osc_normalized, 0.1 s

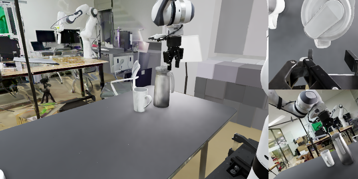R 564 -311 244, 0 -8 -100, 4 -100 8, 62. Camera -27 411 420, 75 -58 -32, -61 -79 0

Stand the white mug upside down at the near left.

[0.025, 0.051, 0.031, -0.049, 0.021, 0.089, -0.40]
